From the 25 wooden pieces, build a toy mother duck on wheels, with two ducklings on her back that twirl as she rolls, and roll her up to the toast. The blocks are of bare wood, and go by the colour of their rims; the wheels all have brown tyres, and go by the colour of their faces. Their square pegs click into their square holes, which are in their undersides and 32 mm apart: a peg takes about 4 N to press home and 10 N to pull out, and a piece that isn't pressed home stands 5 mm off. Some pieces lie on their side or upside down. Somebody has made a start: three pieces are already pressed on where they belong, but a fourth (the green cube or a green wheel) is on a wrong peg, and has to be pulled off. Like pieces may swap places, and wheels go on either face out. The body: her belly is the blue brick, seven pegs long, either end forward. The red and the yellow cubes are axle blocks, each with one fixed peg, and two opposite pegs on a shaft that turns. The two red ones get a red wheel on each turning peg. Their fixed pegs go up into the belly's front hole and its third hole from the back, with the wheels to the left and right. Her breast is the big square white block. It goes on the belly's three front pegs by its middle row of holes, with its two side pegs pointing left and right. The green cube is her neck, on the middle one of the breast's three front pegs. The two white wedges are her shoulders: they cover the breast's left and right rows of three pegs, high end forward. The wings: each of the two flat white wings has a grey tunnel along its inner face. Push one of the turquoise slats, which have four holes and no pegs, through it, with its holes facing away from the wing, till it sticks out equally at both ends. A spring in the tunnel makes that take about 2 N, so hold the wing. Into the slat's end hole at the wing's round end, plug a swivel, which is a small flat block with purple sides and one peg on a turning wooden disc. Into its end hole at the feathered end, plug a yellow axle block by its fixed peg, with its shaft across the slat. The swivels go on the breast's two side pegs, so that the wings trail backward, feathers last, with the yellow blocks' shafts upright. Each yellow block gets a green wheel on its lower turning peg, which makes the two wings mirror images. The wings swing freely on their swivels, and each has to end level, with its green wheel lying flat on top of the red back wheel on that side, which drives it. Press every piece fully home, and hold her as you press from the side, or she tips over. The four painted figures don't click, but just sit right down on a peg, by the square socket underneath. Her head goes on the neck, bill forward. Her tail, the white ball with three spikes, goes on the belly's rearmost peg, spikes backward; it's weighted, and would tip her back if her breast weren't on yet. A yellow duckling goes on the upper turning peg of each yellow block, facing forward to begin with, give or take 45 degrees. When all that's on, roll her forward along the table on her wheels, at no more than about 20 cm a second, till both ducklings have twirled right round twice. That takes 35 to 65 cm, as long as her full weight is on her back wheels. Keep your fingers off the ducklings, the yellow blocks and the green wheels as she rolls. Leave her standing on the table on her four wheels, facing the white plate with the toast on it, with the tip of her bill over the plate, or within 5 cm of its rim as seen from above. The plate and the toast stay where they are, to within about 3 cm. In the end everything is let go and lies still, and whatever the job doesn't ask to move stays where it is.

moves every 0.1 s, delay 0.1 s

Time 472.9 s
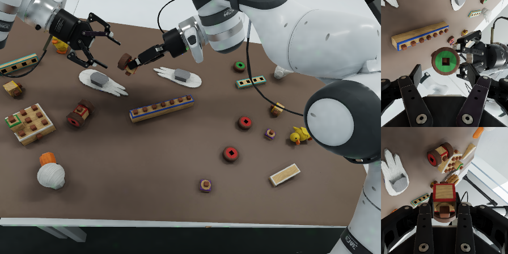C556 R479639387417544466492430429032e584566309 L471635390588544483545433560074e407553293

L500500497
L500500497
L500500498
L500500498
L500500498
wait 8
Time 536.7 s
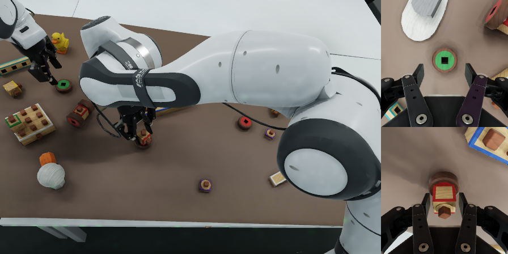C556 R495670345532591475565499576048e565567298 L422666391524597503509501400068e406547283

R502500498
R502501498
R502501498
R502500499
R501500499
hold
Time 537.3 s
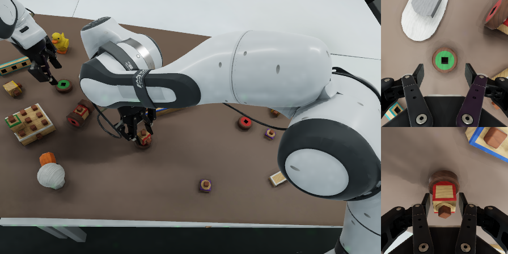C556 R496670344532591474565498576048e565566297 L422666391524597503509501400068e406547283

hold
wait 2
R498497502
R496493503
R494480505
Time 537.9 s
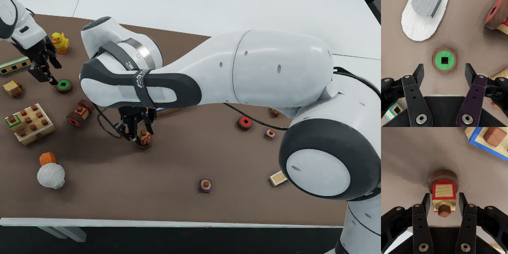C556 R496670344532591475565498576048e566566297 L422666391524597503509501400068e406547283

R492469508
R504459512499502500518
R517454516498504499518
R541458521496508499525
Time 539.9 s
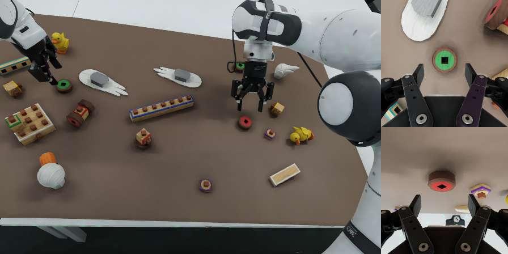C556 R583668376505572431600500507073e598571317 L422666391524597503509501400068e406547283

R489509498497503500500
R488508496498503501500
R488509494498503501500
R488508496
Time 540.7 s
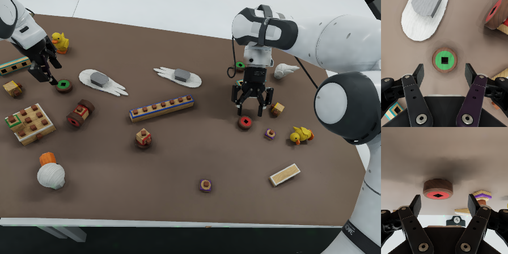C556 R583671374504571430600500507073e598572318 L422666391524597503509501400068e406547283

R488502501
R491502501
R495502502
R498502502
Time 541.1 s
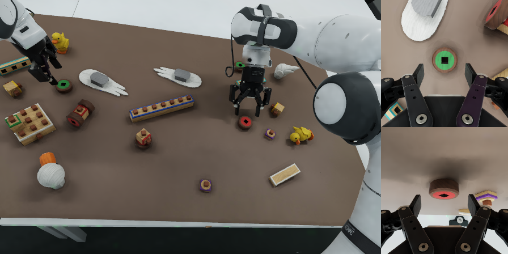C556 R580671374502571429600502505073e597572318 L422666391524597503509501400068e406547283

R500502502
R500502502
R500501502
R500501502
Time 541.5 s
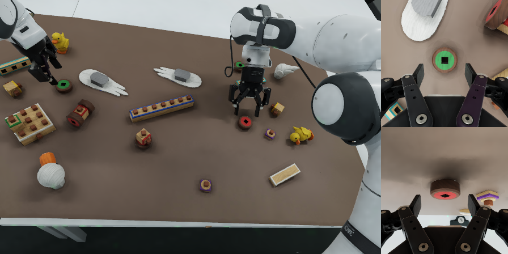C556 R580672374502571429600501504073e597573318 L422666391524597503509501400068e406547283

R500501502
R500500502
R500500502
R500499502
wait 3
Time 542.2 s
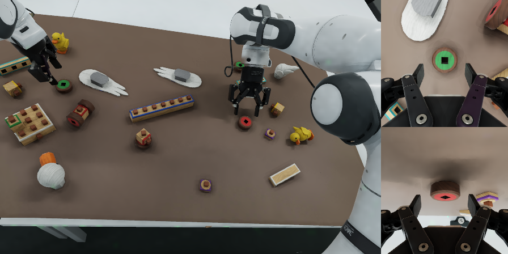C556 R580672375502571430600501504073e597573318 L422666391524597503509501400068e406547283

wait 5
R501503495
R501506491
R501506491
R501508488
R501508488
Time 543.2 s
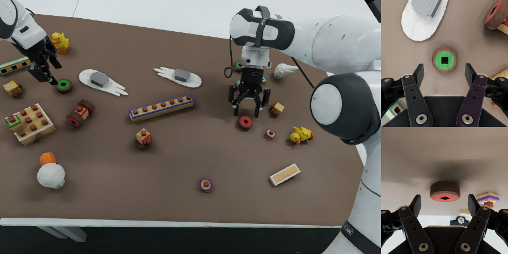C556 R580673373502570429600501504073e597573318 L422666391524597503509501400068e406547283

R501509488501500499500
R500507490
R500506490
R500505489
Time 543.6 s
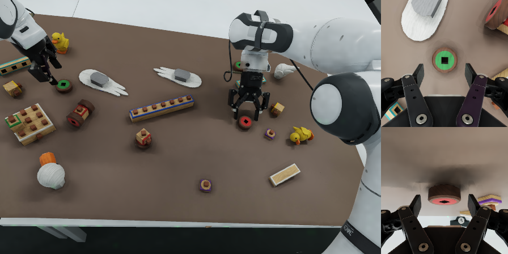C556 R581675372502569428600501504073e597573318 L422666391524597503509501400068e406547283

R500505489
R500504489
R500502490
R500500491
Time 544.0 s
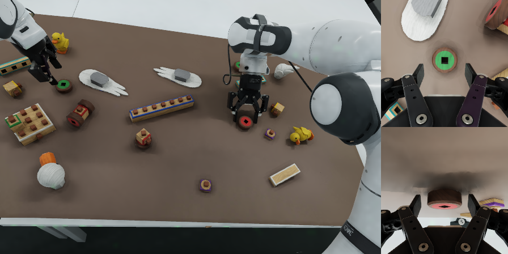C556 R581677370502569427600501504073e597573318 L422666391524597503509501400068e406547283

R500498493
R500497493
R500496494
R500496493
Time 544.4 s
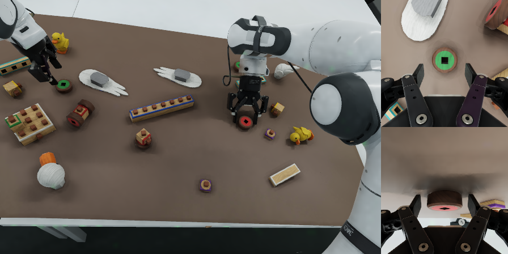C556 R581678370502569428600501504073e597572318 L422666391524597503509501400068e406547283

R501496492
R501498491501499500460
R502501492500499500460
R502503495499499500460
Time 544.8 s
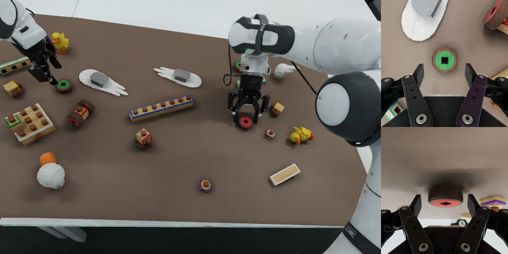C556 R580676369502571430600500504056e597570316 L422666391524597503509501400068e406547283

R502504498499499500460
R501504500499499500460
R501504501499499500460
R501504501499499500460
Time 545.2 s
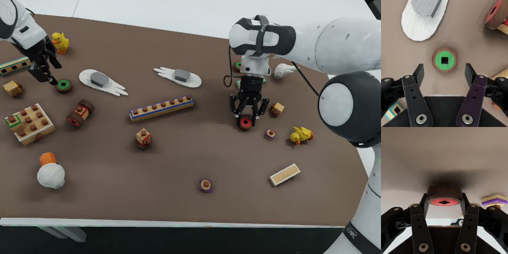C556 R580676368502571430600500504052e597569315 L422666391524597503509501400068e406547283

R501504501
R501504501
R501504501
R501504501
R501504501
R501504501
R501504501
R501504501
R501504501
R501504501
R501504501
R501504501
R501500501
R501496500
R495488498500501500490
R488479496500502500490
R467473489500506500490
R448466484501511499490
R429463477501516499490
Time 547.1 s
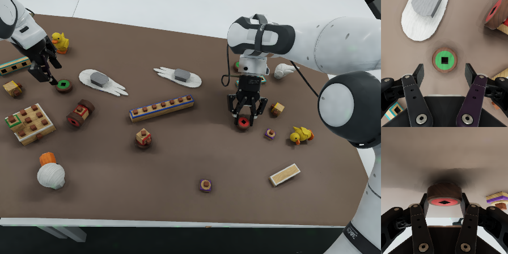C556 R574674367500571430600500501052e595567314 L422666391524597503509501400068e406547283

R419463473502518499490
R416466471502519500490
R415469471503520500490
R417470472502521500490
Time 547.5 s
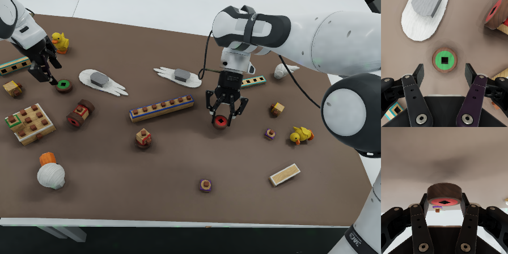C556 R548666359489571431599499484052e591562308 L422666391524597503509501400068e406547283

R417471472502521500490
R418471473501521500490
R418471474501521501490
R418470474500521501490
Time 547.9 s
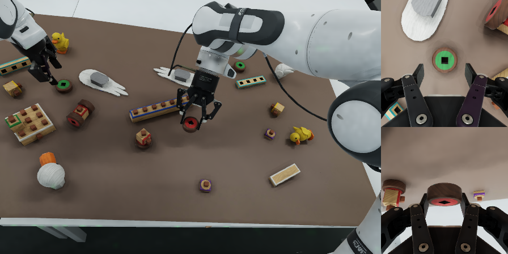C556 R522661351477572435594499466052e587558302 L422666391524597503509501400068e406547283

R419470475500521501490
R430472478499518501490
R440474482500516501490
R462481489500512501490
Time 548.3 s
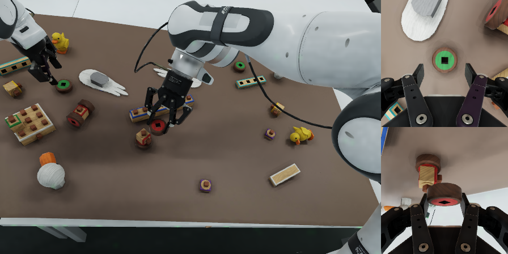C556 R498656344467572439587498450051e584556297 L422666391524597503509501400068e406547283

R478487495500509502490
R491496499500506502490
R496502501499505502490
R497503501499504502490
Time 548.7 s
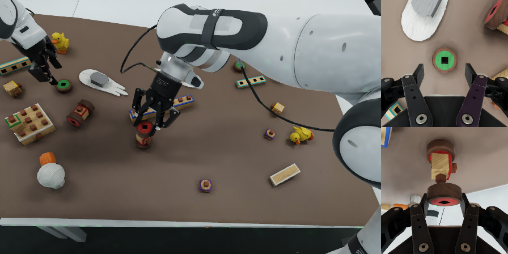C556 R494657342464572441584498446051e582555295 L422666391524597503509501400068e406547283

R496502502499503502490
R495498503500503503490
R494496504500503503490
R493494505500502503490
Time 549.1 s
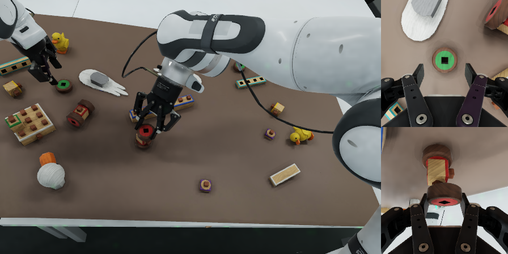C556 R494659341464572441584497445051e582555296 L422666391524597503509501400068e406547283

R494494505500502503490
R494494505500502503490
R494494505500502503490
R495494504500502503490
R497495503
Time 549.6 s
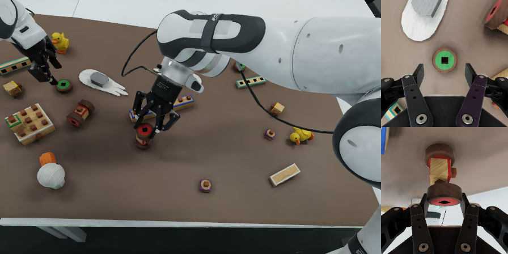C556 R493659342462572442583498444051e582555296 L422666391524597503509501400068e406547283

R499496502
R500497502
R501497501
R501497501
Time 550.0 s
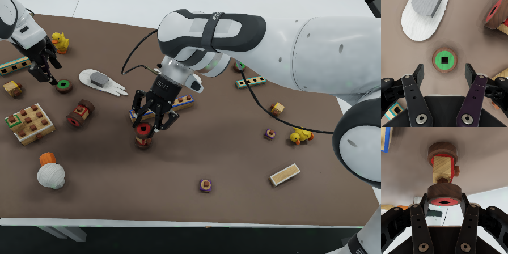C556 R493658342461571442583499444051e582555296 L422666391524597503509501400068e406547283

R501497500
R500497500
R500498499
R501498499
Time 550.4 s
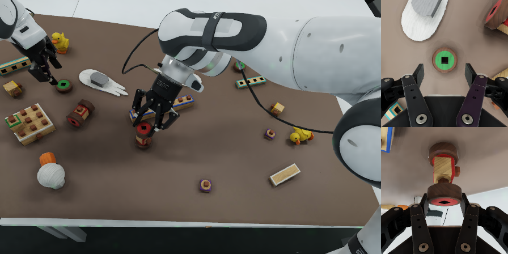C556 R493658343461572442583500444051e583555296 L422666391524597503509501400068e406547283

R501499498
R501499498
R501499498
R501499498
R501499498
R501499498
R501500498
R501500498
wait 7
R500501500
R500502500
R499503501
R499504501500500501490
R499504502
R499504502
R498503502
R498503503
R498503503
R498503503
R498503503
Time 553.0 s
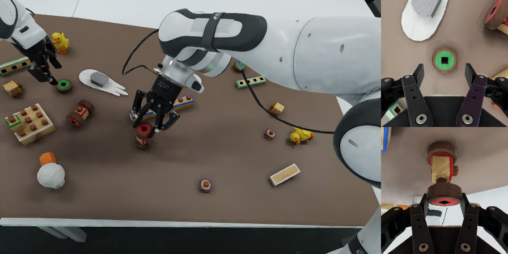C556 R493658342461571441583499444051e583555295 L422666391524597503509501400068e406547283

R498503503
R498503503
R498503502
R498503502
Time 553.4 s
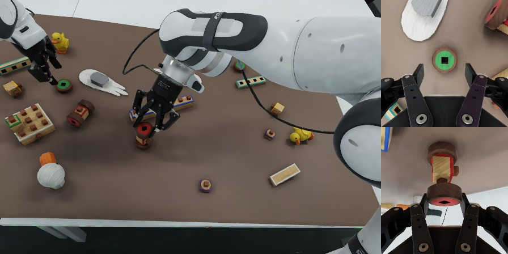C556 R493658342460571442583500444051e583555296 L422666391524597503509501400068e406547283

R498503501
R498502501
R498501501
hold
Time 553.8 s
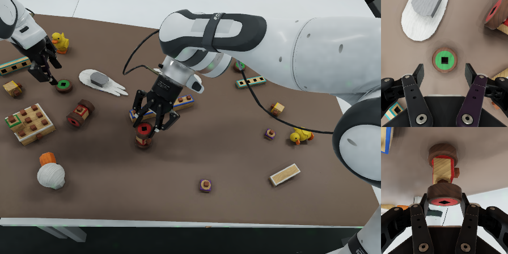C556 R493659342460571442583500444051e583555296 L422666391524597503509501400068e406547283

hold
R498499501
hold
hold
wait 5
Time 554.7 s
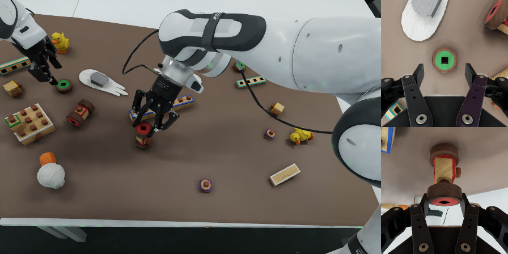C556 R492659343460571442583500444051e582555296 L422666391524597503509501400068e406547283

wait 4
R501502500
R501504500
R501506500
R501507500
R501506500
R501504501
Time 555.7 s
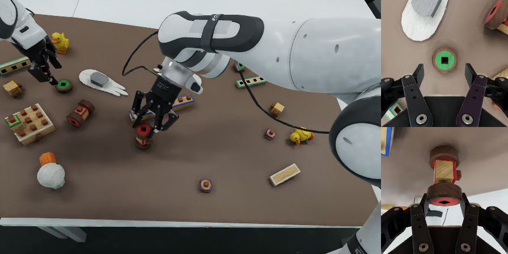C556 R493660342460571441583500444051e582556297 L422666391524597503509501400068e406547283

R501503501
R501502502
R500502502
R500502502
R501501501
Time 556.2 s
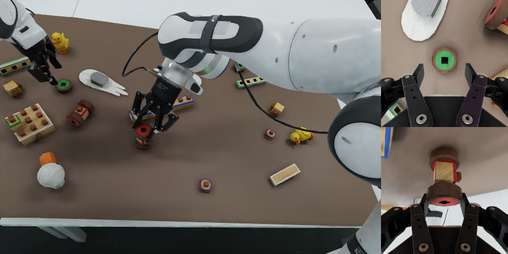C556 R493660342460571441583500444051e582556297 L422666391524597503509501400068e406547283

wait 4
R501506500
R501510500
R502516500500500498490
R503522501
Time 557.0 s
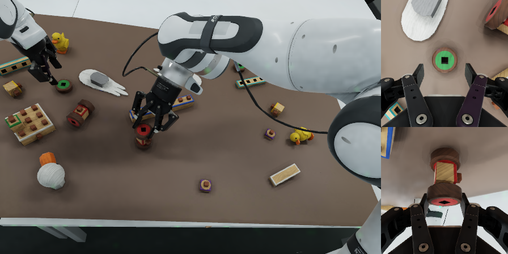C556 R492661343460571442583500444051e582556297 L422666391524597503509501400068e406547283

R503520501
R504522501502500497490
R505525501502500497490
R505529501502500497490
R505529501502500497490
R506532501502500496490
R506535501503500496490
R507538502503500496490
R507541502503500496490
R507541502503499496490
R507541502503499496490
R507541502503499495490
R507541502503500495490
R507541502503500495490
R507541502503500495490
R507541502503500495490
R507541502503500495490
R507541502503500495490
R506534501502500496490
R505527501502500497490
R504520501
R502514500501500498490
R501507500500500499490
R500500500
R500500500500500500516
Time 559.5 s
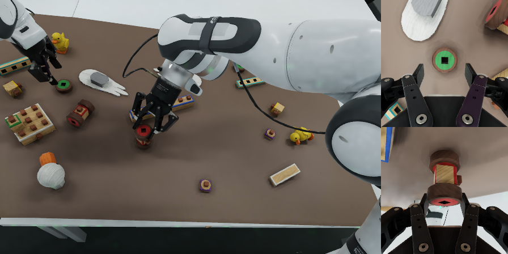C556 R492662343460571441583500444051e582557298 L422666391524597503509501400068e406547283

R500500500499500500516
R500500500499500500516
R500500500499500500511
hold
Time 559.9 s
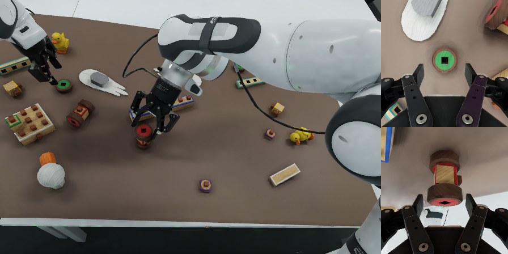C556 R492662343460571441583500444067e582557298 L422666391524597503509501400068e406547283

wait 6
R501499498
R501499498
R501499498
R501499499
R500499499
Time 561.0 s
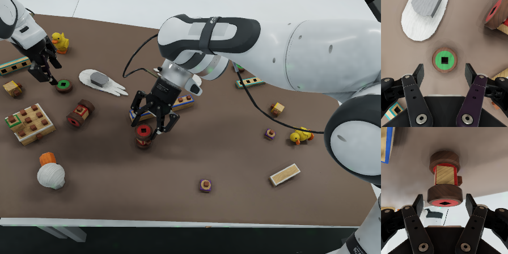C556 R493662343460570441583500444067e582557298 L422666391524597503509501400068e406547283

hold
hold
R501497501 L504500498495495503505
R502495503 L509500495490490507505
R505489507 L520500490481480513506
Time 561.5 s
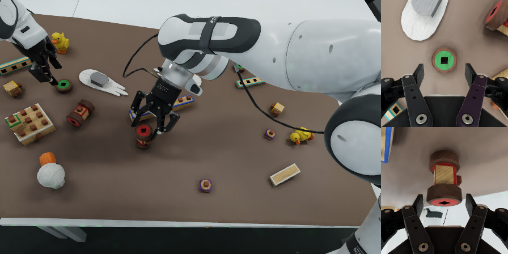C556 R493662343460570441583500444067e582557298 L423666390522598501514498401072e406548283

R505491507 L519499494483482513500
R507487509 L525500495477475518500
R509482511 L530503493472468526500
R511476512 L535504491467460534500
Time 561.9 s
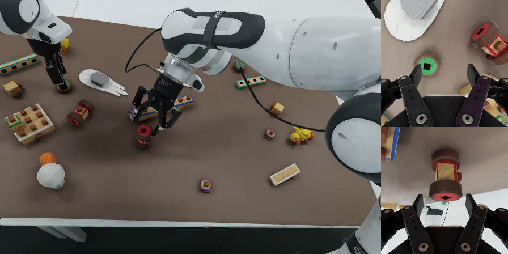C556 R494658346459569440583500444067e583557299 L431664383508598482540480411074e411551288

R510476511 L542506493468458542500
R510478508502500497500 L544508495470458547500
R508485503502500497500 L539510499475465546500
R507491499502500496500 L533511503479471543500
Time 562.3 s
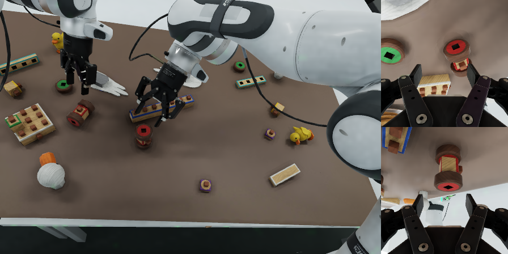C556 R495652349458568440583502444067e584557299 L445662375483584449582483446074e422564302

R507496497502500496500 L520512507486481531500
R508498497502500496500 L509511509492489520500
R508498497502500496500 L499511505496495509500
R508498497502500496500 L494509499498497504500
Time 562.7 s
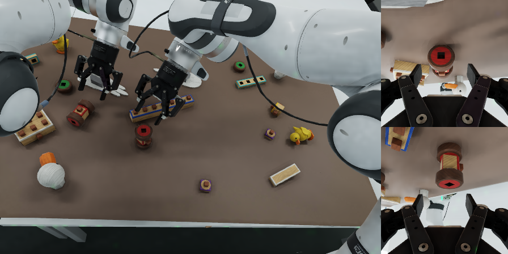C556 R495652349458568440583502444067e584557299 L451667375472571436592502461074e432581313

R508498497502500496500 L492505496
R507499496501500497500 L493505493
R505500496 L495505493
R504502496 L496504495
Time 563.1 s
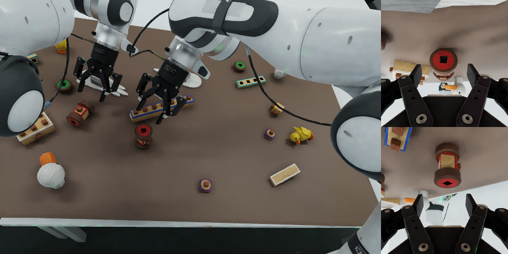C556 R496650349459570441582500443067e584556298 L449668374471570435593503463074e432583314

R502503498 L497502496
R500502499 L497501497
R499502500 L498501498
R498501501 L498501498
